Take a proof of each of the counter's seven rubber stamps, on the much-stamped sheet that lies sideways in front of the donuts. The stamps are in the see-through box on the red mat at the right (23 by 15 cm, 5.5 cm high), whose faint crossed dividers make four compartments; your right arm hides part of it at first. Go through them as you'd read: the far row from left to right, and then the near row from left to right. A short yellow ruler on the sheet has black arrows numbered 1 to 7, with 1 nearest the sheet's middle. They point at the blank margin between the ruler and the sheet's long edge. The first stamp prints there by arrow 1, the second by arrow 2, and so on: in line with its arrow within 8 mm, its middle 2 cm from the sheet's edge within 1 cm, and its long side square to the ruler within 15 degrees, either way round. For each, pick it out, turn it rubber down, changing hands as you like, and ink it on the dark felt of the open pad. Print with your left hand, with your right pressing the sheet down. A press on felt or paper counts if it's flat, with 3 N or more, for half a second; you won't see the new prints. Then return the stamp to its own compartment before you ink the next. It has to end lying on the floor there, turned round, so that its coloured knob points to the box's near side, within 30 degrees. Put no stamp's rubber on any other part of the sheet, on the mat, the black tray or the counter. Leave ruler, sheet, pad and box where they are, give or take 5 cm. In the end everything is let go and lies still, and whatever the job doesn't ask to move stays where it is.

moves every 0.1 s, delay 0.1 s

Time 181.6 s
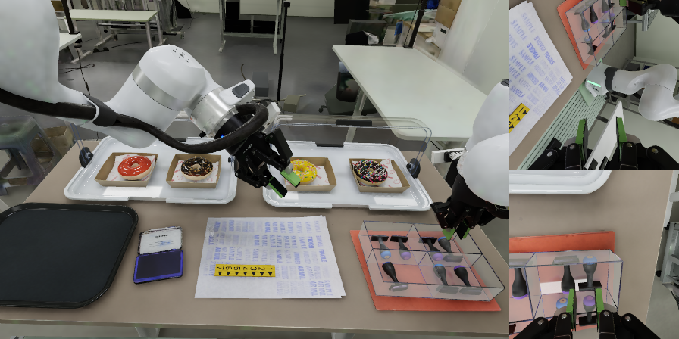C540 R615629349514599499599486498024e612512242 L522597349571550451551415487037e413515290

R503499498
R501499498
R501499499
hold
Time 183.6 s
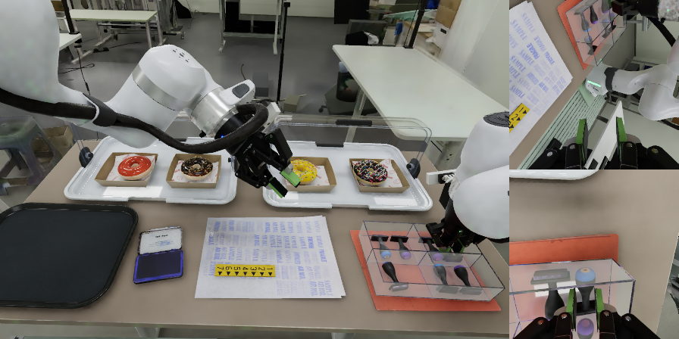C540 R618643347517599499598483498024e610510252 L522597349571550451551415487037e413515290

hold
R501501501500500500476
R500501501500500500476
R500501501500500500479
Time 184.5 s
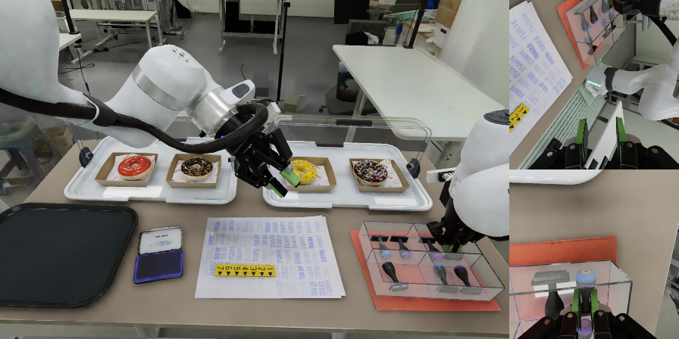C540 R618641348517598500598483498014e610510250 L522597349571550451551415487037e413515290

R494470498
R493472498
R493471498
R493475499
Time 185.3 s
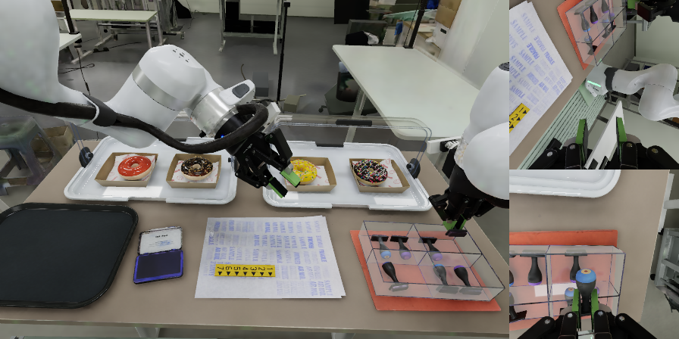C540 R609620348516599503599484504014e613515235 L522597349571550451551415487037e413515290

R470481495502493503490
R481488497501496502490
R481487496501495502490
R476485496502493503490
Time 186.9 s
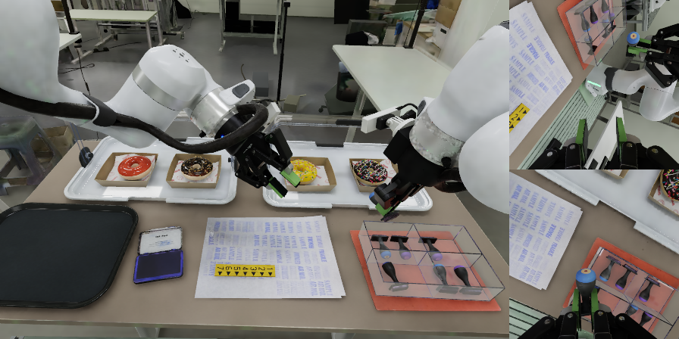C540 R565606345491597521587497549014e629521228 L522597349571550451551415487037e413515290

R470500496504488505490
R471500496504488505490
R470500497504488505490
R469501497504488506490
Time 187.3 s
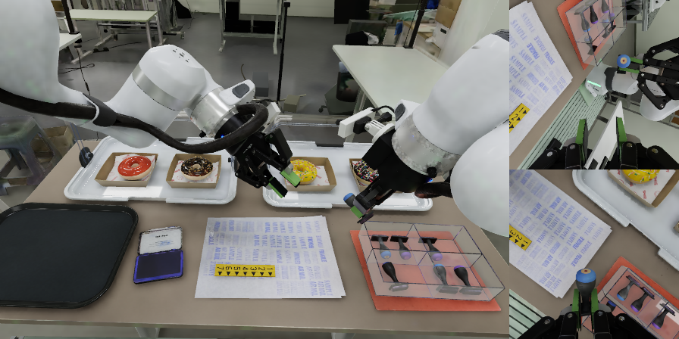C540 R553605343481595525577499564014e632521232 L522597349571550451551415487037e413515290

R470501497504488505490
R483501498502493503490
R486500499501495503490
R485499499502494503490
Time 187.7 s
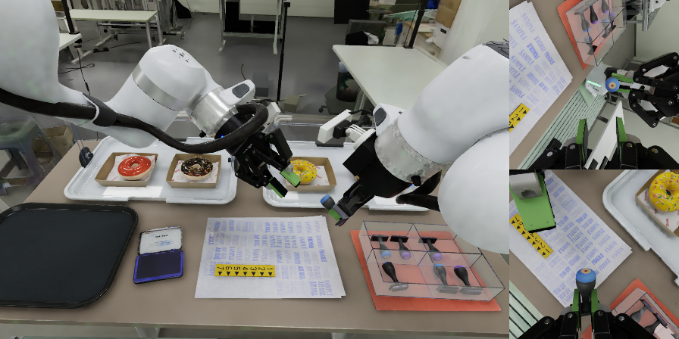C540 R543606343472592526568500574014e634520237 L522597349571550451551415487037e413515290

R481500497502493503490
R487501498501495502490
R491500500501496502490
R492499499501496502490
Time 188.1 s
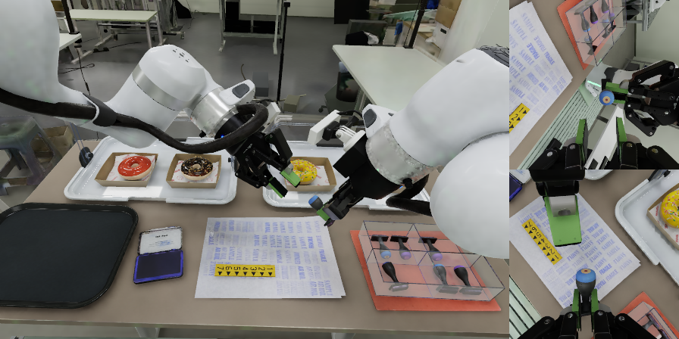C540 R537606342467591525561500579014e635519240 L522597349571550451551415487037e413515290

R491500499501497501490
R492500499501497501490
R492500500501497501490
R493499499501498502490
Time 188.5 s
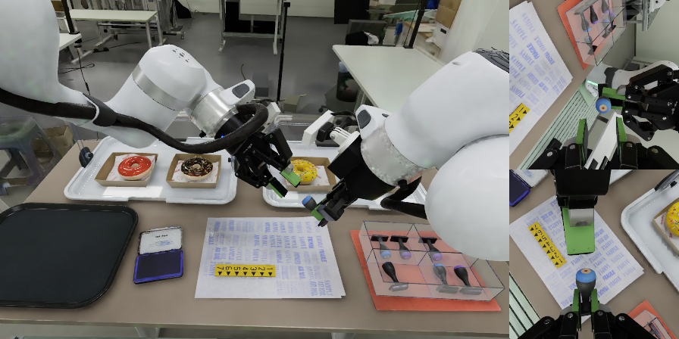C540 R534606342464590525558500582014e635518242 L522597349571550451551415487037e413515290

R495500500501498501490
R496500499
R498500499
hold
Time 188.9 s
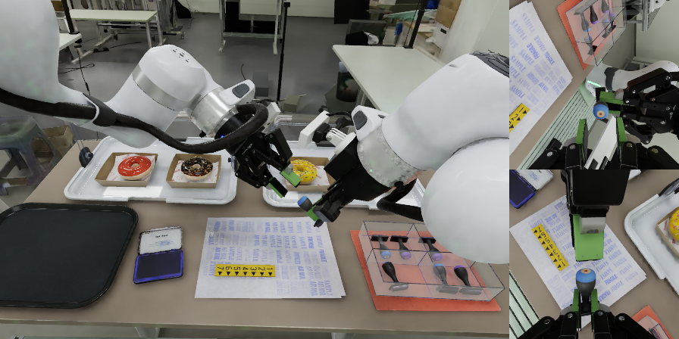C540 R532606342463589526556499583014e634518243 L522597349571550451551415487037e414515290

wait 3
L504503497499501499500
L508506495
L515511491498501499500
L519513490
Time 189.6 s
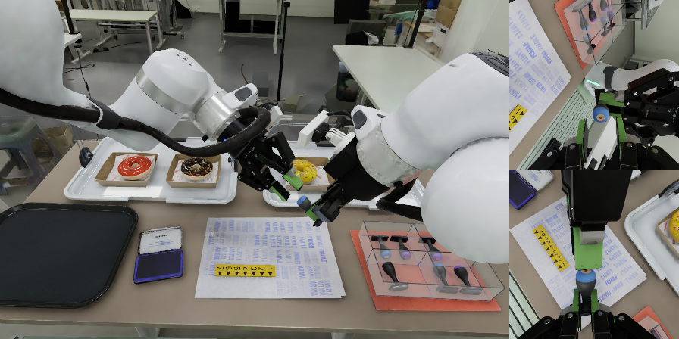C540 R532606342463589526556499583014e634518243 L524599347571549450550414487037e414515291

L516510492
L509506496
L502502499
L501501500
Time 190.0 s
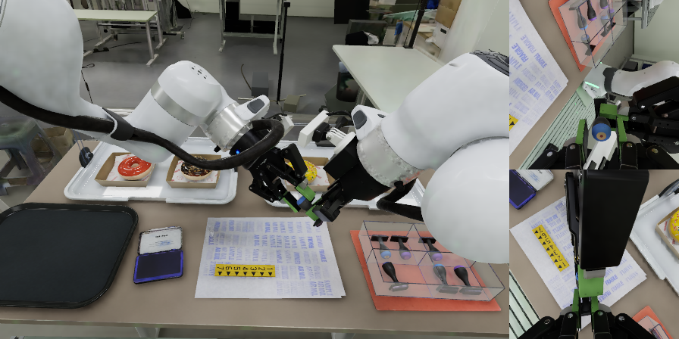C540 R532605342463589526556499583014e634518243 L529602344571549449550414487037e416516293

hold
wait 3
L501501500500500499462
L501501500500500499462
L501500500500500500466
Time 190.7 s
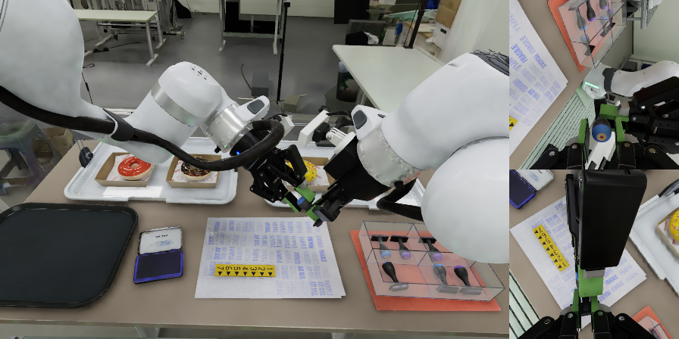C540 R532605342463589526556499583014e634518243 L529602344572548449549414488029e416516293

L500499500500500500475
R500499500500499501514 L500500500500500500477
R500498499500499501510 L500500499500500500477
R504489497500500500510 L499500500500500500477
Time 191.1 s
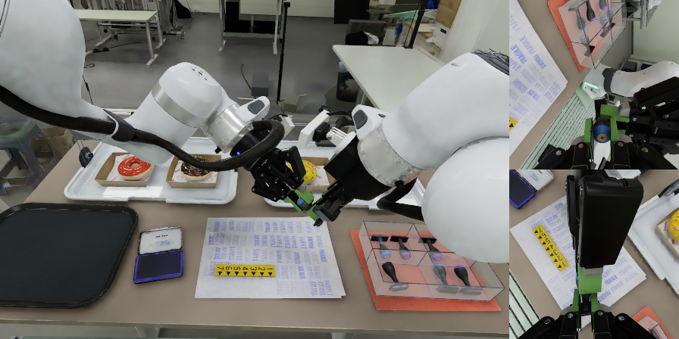C540 R532605342462589526555500583017e635518243 L529602344572548449549414488023e416516293

R508481494
R510484497497504500500 L493502499501499502490
R508494500495508501500 L487505499502498505490
R502509506494511501500 L475508497504497510490
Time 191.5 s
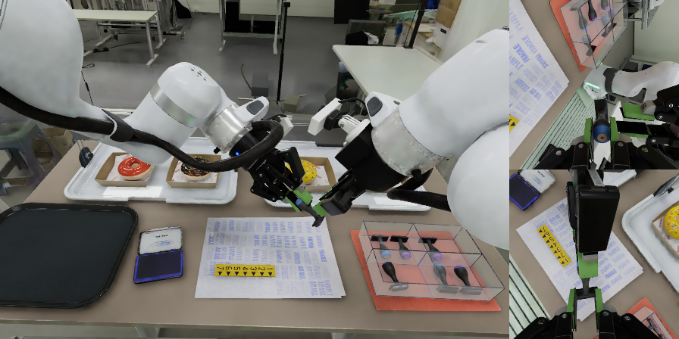C540 R535599340463589525559502581023e638521239 L528603344571550451551415487023e416516291

R499514508493512501500 L468510497505496512490
R498513508494510501500 L472509497504496510490
R499512508494510502500 L473510497504496510490
R500512507494512502500 L470513498505496512490
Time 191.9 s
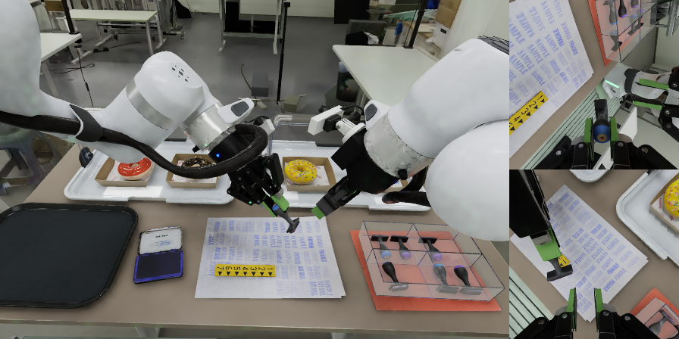C540 R535604342464591521571511570023e633518242 L517607343565563458564424485023e412512282

R500514507494511501500 L470510498505496512490
R498514508494510501500 L469509496504495511490
R498513508493512501500 L468512498505495512490
R499513508494511501500 L470512498505496511490
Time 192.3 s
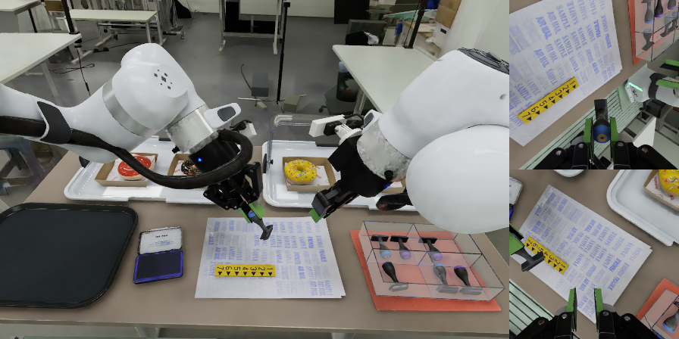C540 R535610344466592518581519556023e629515245 L504611343556576467576437485023e408511273

R499513508495510501500 L471509497505496512490
R499514508494512502500 L469511497505495513490
R500513508494511501500 L469511497505496512490
R499513508494511501500 L469510497504496511490
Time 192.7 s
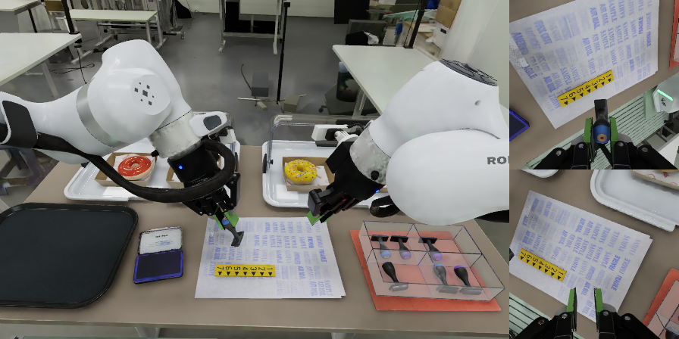C540 R535615347467593515588525539023e624513249 L491616342544587476587452486023e405510265

R499513508493512502500 L468511498505495512490
R499514508494510502500 L470511499505495512490
R499514509494510501500 L470510496505495512490
R498514508493512502500 L468511498505496512490
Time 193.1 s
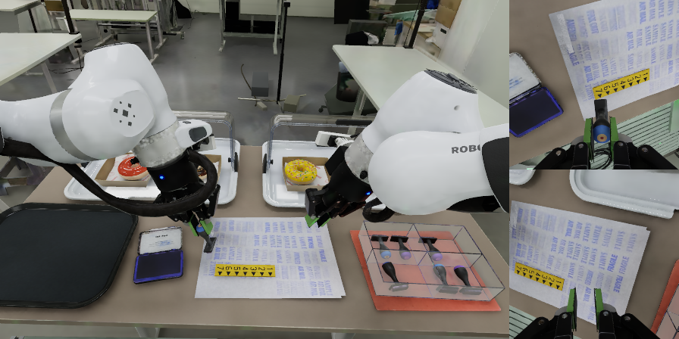C540 R535621349466593512593531522023e618511255 L478620341530594485594468489023e403510256

R499513508494511501500 L470510499505496511490
R499514508494511501500 L470510498505495511490
R498514507493512502500 L468511497505495513490
R499513508494510502500 L470510498505496512490
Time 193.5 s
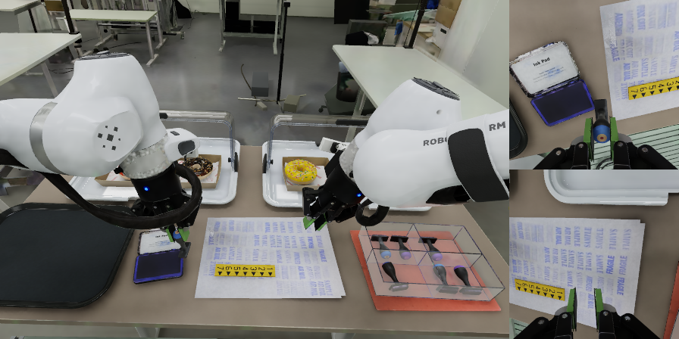C540 R535626351466594508594534502023e614510260 L466624340515599493599485494023e403512249

R499515509494512501500 L476509499504497510490
R498515508493513501500 L480509500503497508490
R498514507494509501500 L485508500502498506490
R499512508495509502500 L493508500502499502490
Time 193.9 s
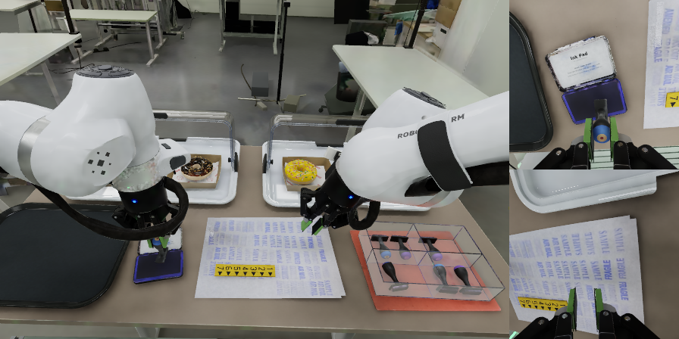C540 R535632354465594505592535483023e608509266 L456628340502600499600498498023e404513244

R499510507495509502500 L499509500
R500511506495508501500 L499510501
R499509506496507500500 L501508501
R499507505497506500500 L501507500
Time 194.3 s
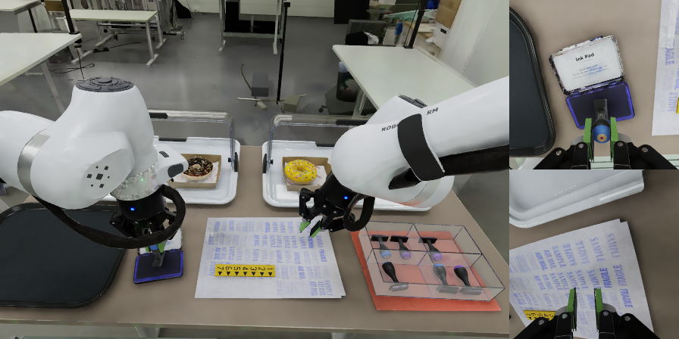C540 R535636356463593502588536469023e605510270 L454632340501600500600499499023e404513245

R500507504497505501500 L500507499
R500508505497506501500 L500508499
R500505504498503500500 L501505500
R499503503 L501504500
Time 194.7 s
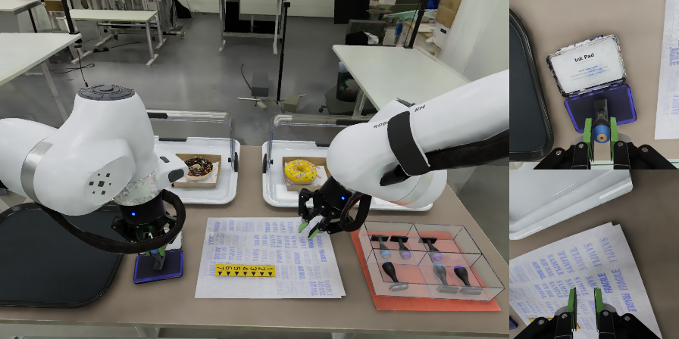C540 R535639357462593501585535461023e602510273 L454634339501600500600499498023e405512246

L500505498
R501502501 L500505498
R501501501 L500504498
R501501501 L500504498
L500504498
L500504498
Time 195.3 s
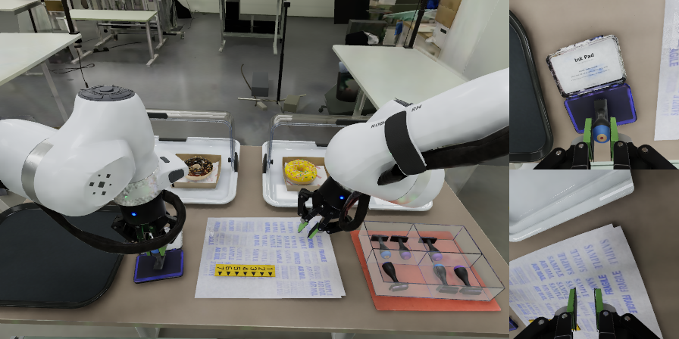C540 R535639357463593501585535461023e602510273 L454634340501600500600499498023e405512246

L500504498
L500504498
L500504498
L500504498
L500504498
L500504498
L500504498
L500504498
L500504498
L500504498
L500504498
L500504498
L500499498
L500493498
L506485497
L513479496
L525487493
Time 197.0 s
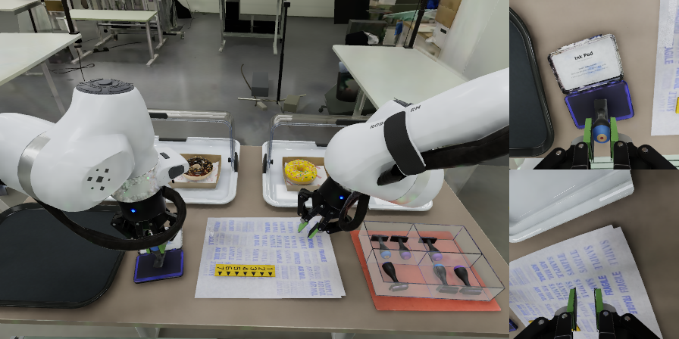C540 R535639357463593501585535461023e601510273 L456631339501600500600499498023e404513244

L532497491
L533502491
L533500493
L533499493
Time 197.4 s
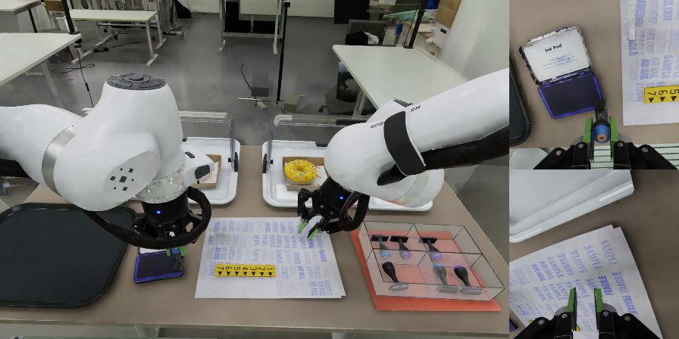C540 R535639357463593501585535461023e601510273 L468628335501600500600499498023e405512246

L536501491
L523501495
R500501501 L522501496
R500502501 L528500494
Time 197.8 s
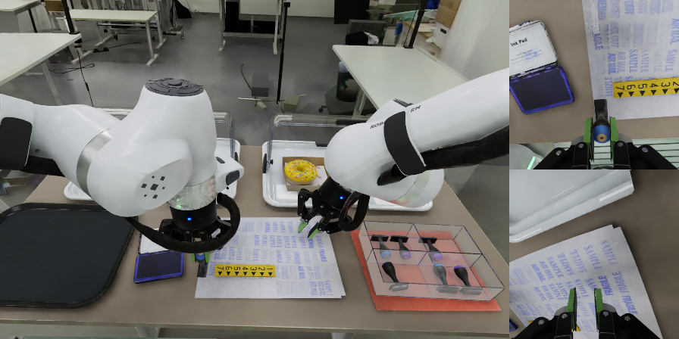C540 R535639357463593501585534461023e601510273 L479628332501600500600499499023e408512251

R500503501 L538500491
R499502501 L524500495
R499505501 L521501497
R498507501 L523502495
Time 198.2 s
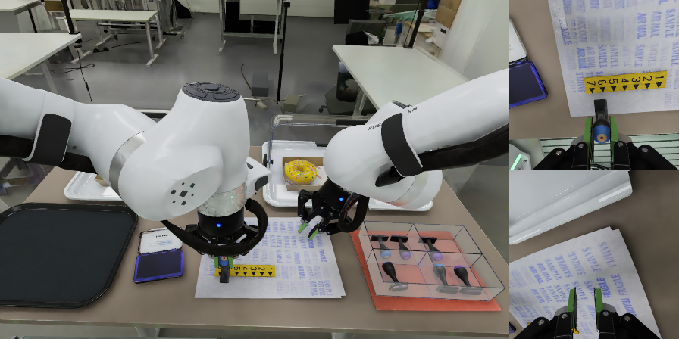C540 R535640358463593501585534461023e601510274 L491628329501600500600499499023e411511256

R498508502 L529502493
R498504502 L516501498
R500504500 L508507501
R501505498 L506511500
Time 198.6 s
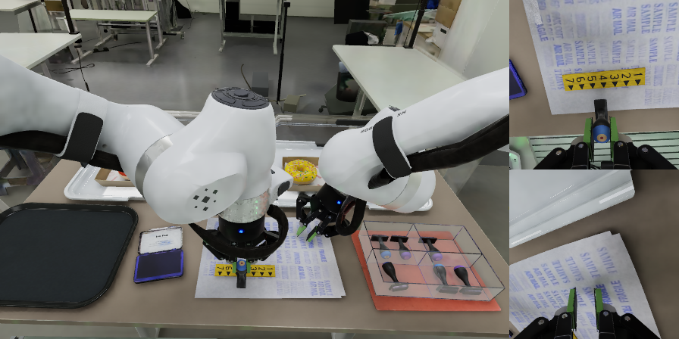C540 R535643358463593501585534461023e598510276 L499629327501600500600499499023e413511262

R501506497 L508513499
R500504498 L504510501
R500504498 L501507502
R501504497 L501507501
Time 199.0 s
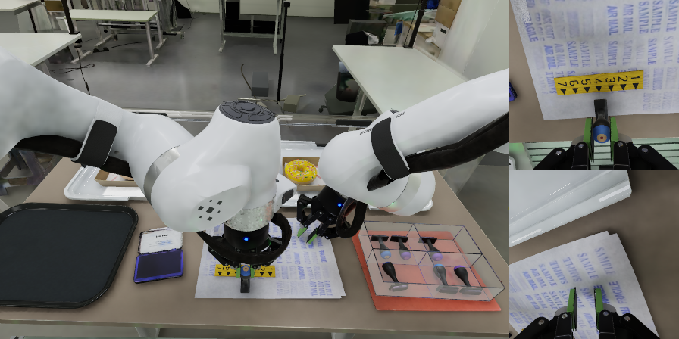C540 R535644358463593501585535461023e598510276 L501633327501600500600499499023e414511266

R501504497 L501507500
R501504497 L500507499
R501504497 L498507499
R501504497 L499505500
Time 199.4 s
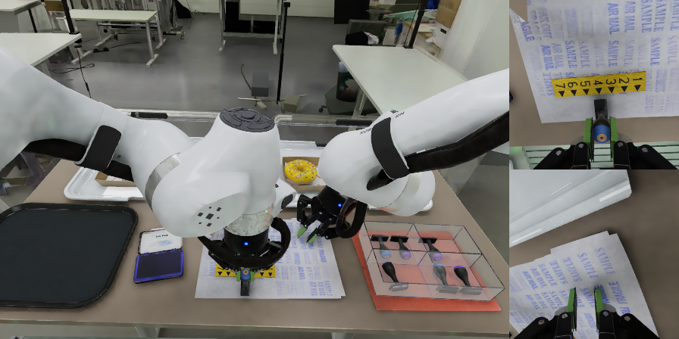C540 R535644358462593501585535461023e598510276 L501636326501600500600499499023e415511267

R501504497 L499504500
R501504497 L499504500
R501504497 L499504500
R501504497 L499504500
R501504497 L499504500
R501504497 L499504500
R501504497 L499504500
R501504497 L499504500
R501504497 L499504500
R501504497 L499504500
R501504497 L499504500
R501504497 L499504500
R501504497 L499504500
R501504497 L499504500
R501504497 L499504500
R501504497 L499504500
R501504497 L499504500
R501504497 L499504500
R501504497 L499504500
R501499497 L499499500
R501494497 L499494500
R501479497498503501500 L501486503500500499490
R500465498496505502500 L504480505501501497490
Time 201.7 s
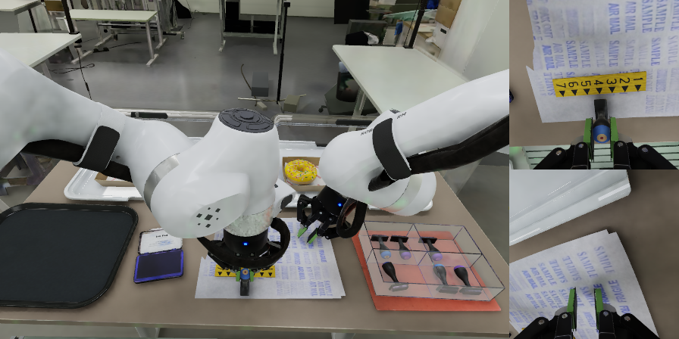C540 R535643357463593501585534460023e600510275 L501635327501600500600499499023e415511266

R501463497493509503500 L510480510501502491490
R501470497491513503500 L514483514502502487490
R500477498490514503500 L515484519502502485490
R499477498489515504500 L516483518502502485490
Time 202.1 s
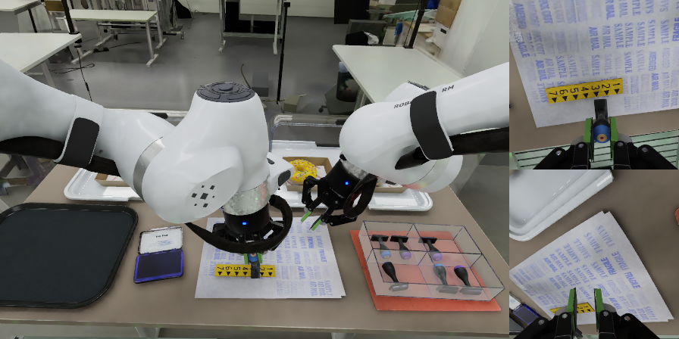C540 R535630357458591498575533443023e607509268 L505626332515599503599485496023e412511262

R500476498489515505500 L518480517502503484490
R500476497489515505500 L516481517503503485490
R500476497489515505500 L516481517503502485490
R499476498489515505500 L517481518502502485490
